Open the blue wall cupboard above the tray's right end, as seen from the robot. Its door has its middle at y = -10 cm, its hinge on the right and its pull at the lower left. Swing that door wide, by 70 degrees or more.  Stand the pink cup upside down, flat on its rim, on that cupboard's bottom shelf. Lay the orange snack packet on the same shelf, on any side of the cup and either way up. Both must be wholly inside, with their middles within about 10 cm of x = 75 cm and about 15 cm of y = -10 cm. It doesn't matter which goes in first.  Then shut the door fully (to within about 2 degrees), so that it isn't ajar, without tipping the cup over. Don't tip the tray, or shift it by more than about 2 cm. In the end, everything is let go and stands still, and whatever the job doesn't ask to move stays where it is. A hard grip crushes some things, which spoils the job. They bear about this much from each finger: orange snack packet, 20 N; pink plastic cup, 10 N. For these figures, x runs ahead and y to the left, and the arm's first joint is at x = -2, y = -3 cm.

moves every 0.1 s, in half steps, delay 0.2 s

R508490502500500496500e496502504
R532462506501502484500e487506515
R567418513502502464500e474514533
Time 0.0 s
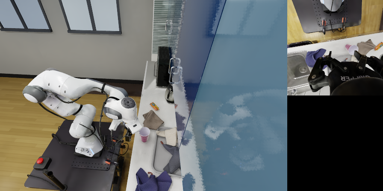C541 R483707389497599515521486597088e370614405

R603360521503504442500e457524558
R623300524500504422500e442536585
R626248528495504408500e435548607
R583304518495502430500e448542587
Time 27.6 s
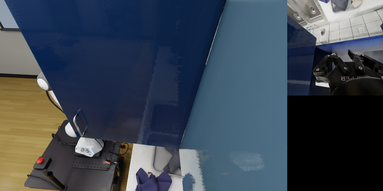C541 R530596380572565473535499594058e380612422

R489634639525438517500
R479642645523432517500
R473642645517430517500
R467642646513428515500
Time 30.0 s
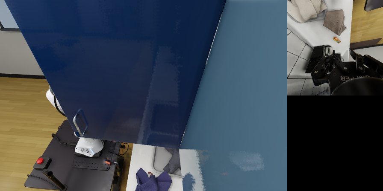C541 R519690468515584552404499529065e398607405

R502506502
R502506500
R500506498
hold
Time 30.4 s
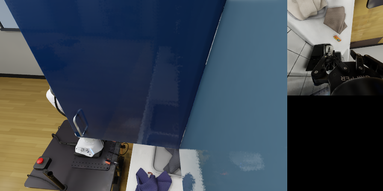C541 R520690469516583554404499529065e398607405

hold
hold
hold
hold
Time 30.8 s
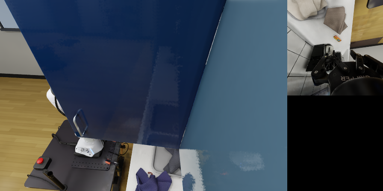C541 R520691469516583554404499529065e399607405

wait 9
R505520514498488496500
R511542527494476492500
R527584557491456488500
R542622580487440489500
R555646601490436492500
R568654615494436500500
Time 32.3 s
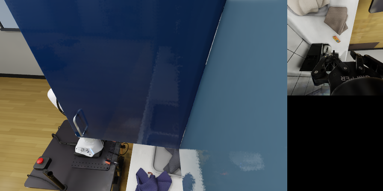C541 R520698473511584553401506512065e406607407

R572654625500444508500
R574652631505452514500
R569650635511458517500
R563648637515462521500
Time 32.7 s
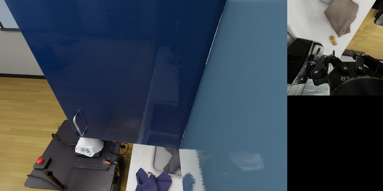C541 R525720488497586551402506483065e428612416

R557646637523468521500
R555644635527472519500
R548622616527480515500
R541598594525484513500
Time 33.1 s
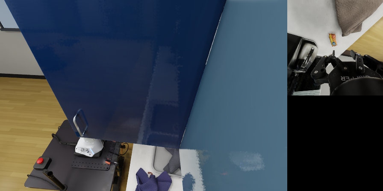C541 R531741506482582554406501467065e450626424

R533556562518490509500
R526522539512494507500
R519500523510496508500
R511492513508496506500
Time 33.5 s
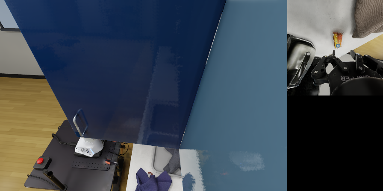C541 R534755516476577559407501462065e462638429

R506494510506496506500
R502498508504496506500
R502502506504498506500
R502506504
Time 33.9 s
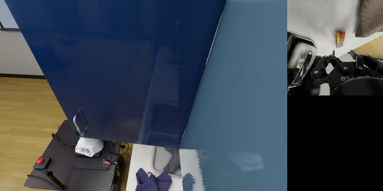C541 R536753517475576561408501461065e464640429

R502506502
R500504502
hold
hold
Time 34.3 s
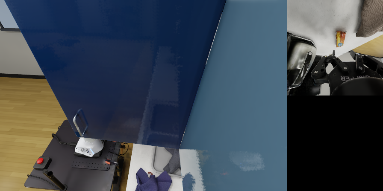C541 R536754517473574562408499461065e465641429

hold
hold
hold
hold
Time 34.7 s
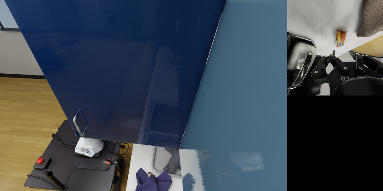C541 R536753518473574562408500461065e465641429

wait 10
R498502496
R498502496
R498502496
hold
hold
hold
hold
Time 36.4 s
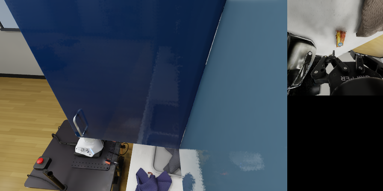C541 R536753518473574562408499461065e465641429

hold
R498514506
R498528510
R497550518500498500500
R499568526
R503580528
R509582530502498496500
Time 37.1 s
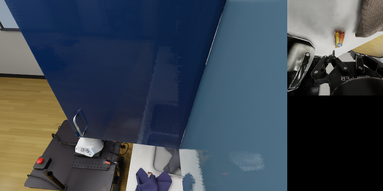C541 R534756518472574561408498460065e466642430

R513574529
R519564529
R521548527
R523538525
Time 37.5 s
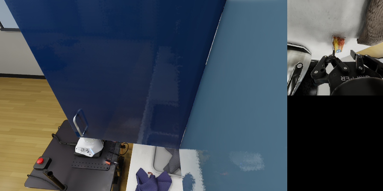C541 R531767520471575559409498459065e468646432

R519534521
R517530519
R515526517
R517520519
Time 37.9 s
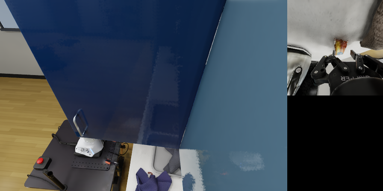C541 R532769520472575559409498459065e469649432

R519514519
R517512517
R513508511
R508506504
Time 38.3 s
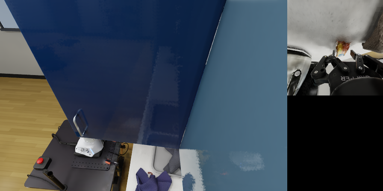C541 R533771522473575560409499459065e470651433

R504500500
R502498498
R500496496
R496496498
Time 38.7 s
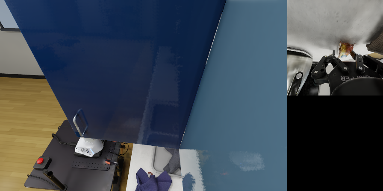C541 R535772523473574561409500459065e471653433

R496498498
R494498498
R496498496
R496498496
R496498496
R496498496
R496498496
R496498496
R496498496
R496498496
R496498496
R496498496
R496498496
R498498498
R498498498498500502481
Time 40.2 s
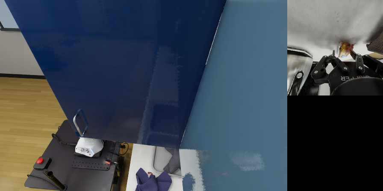C541 R534772523473574561409500459065e471653433

R500498498498500502481
R500498498498500502484
R500500498500500502494
hold
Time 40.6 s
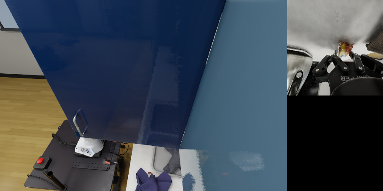C541 R534771523473575561409500459046e471652433

hold
hold
hold
hold
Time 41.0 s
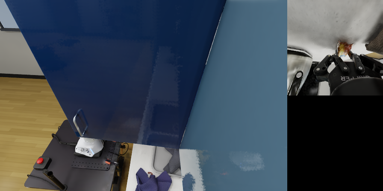C541 R534771522472574561409500459046e471652433

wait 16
R500500502500500500506
R500500502500500500506
hold
hold
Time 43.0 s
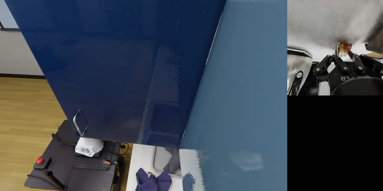C541 R534771522472574561409500459052e471652433

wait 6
R500502502500500500493
R500502502500500500493
R500502502500500500495
hold
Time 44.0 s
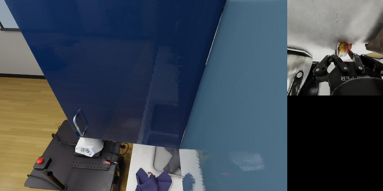C541 R534771522472574561409499459046e471652433

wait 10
R500496500
R500490500
R500478500
R500468500
R500464498
R498460496
R496464494
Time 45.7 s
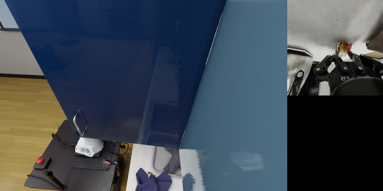C541 R535770523472574561409500459046e471652433

R494468492
R492474492
R492478492
R492478490
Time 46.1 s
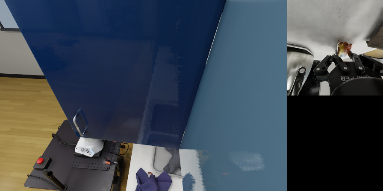C541 R535769524473574561409500459046e471652433

R492478490
R492480490
R492486490
R491494488
R494500490
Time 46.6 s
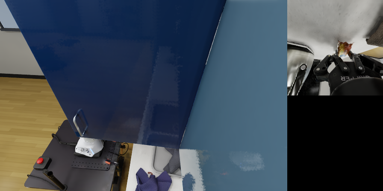C541 R535766524472574561409500459046e470650432

R496502492
R500504496
hold
R502500504
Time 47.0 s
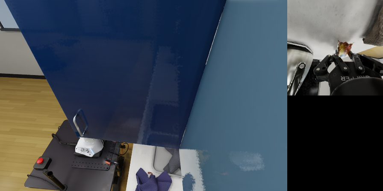C541 R534766522472574561409499459046e469649432

R502500506
R502500506
R502500504
R504500504
R504500502
R504500502
R504500502
R504500502
R504500502
R504500502
R504502502
R504502502
R502502502
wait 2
R502476502
R502450500
R499412488496504498500
R491380474492510498500
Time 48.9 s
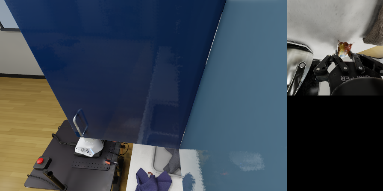C541 R535764523472574561409500459046e468647431

R475356437482524499500
R457346402472534497500
R446344371464544494500
R439344353460550492500
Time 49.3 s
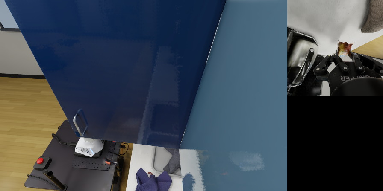C541 R537747520479577560406501466046e460637428

R434346347459556490500
R433348349461558490500
R435352351466560492500
R437354353472562491500
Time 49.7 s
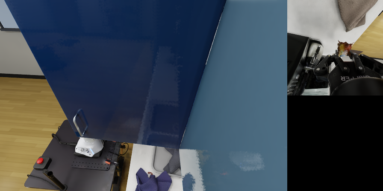C541 R534723502496588547401502489046e440619421

R443356355478566493500
R445358355484570495500
R447358354490572496500
R449358354494574498500
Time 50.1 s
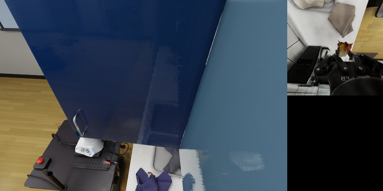C541 R529700483514593533402508518046e416609413

R453360354500578498500
R455360358506582498500
R457362360512584497500
R459364364516584497500
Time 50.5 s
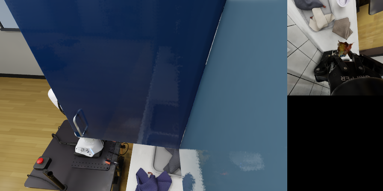C541 R526678463528593524416511552046e396608407

R465368366516582495500
R471368365518582493500
R479368367516578491500
R488366368515574489500
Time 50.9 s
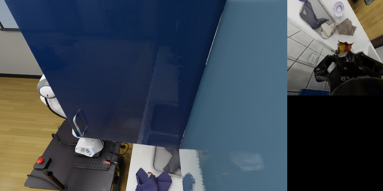C541 R523656442540590517444509582046e380610407

R496366368515570485500
R502366368513568483500
R507368365511564479500
R511370365509562478500
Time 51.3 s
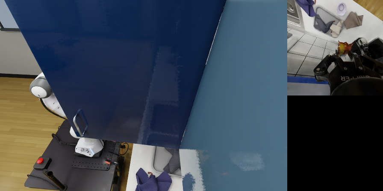C541 R523636422554584506477507597046e373613411

R517372363507558474500
R525372363507556472500
R531370362504554468500
R537370360504552466500
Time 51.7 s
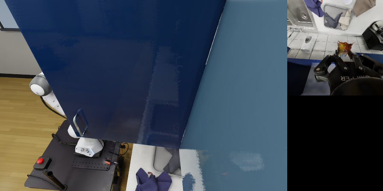C541 R525616401565576491508506600046e372614417

R536390384505542472500
R535412406505534478500
R529446442505522486500
R523470469506514492500
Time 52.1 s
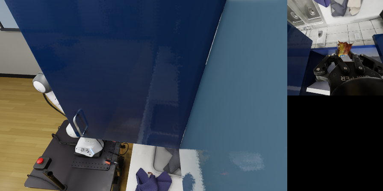C541 R528599382572565475530503595046e376613420

R517486485506508496500
R512492491504504498500
R510492494
R510492492
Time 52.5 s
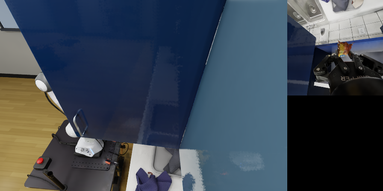C541 R529596379572563473534501594046e379612421

R508494494
R508498494
R504500496
hold
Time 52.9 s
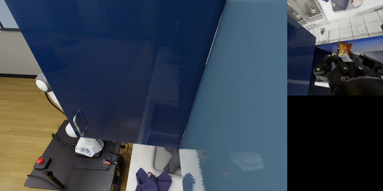C541 R530595378573563472535500594046e380612420

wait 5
R522506493
R547512482
R594524463
R636532449
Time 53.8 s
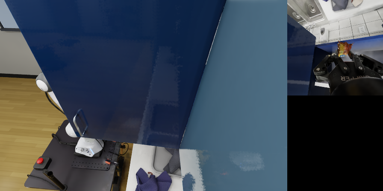C541 R532596378573563473536500593046e383611419

R663536440
R677536437
R665530442
R650524449
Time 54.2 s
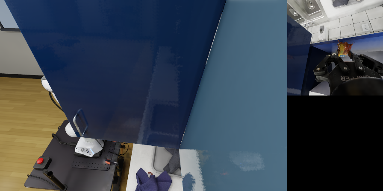C541 R551602370572563472536501593046e396608414

R622518460
R601512469
R575514480
R557516487
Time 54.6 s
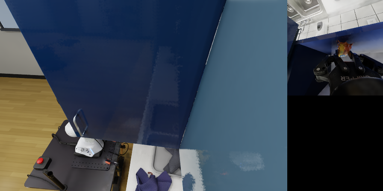C541 R570607362572563472536500593046e412607406

R540514494
R526514499
R516512503
R510510504
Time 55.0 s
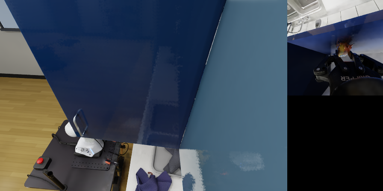C541 R576609360573563472536500593046e419608403

R508510506
R506510506
R506510506
R506510506
R506510506
R506510504
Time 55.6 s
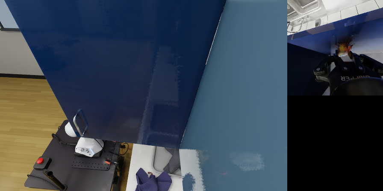C541 R577609360573563472536500593046e419609402

R504508504
R502506504
R502506502
R500504502
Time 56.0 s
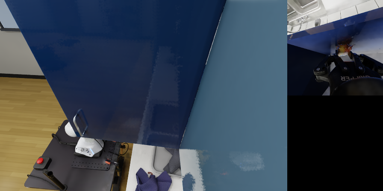C541 R577610360573563472536500593046e420609402

R500504502
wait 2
R498502502500500502525
R498502502500500502525
R498502500500500500522
R494494496500502500513
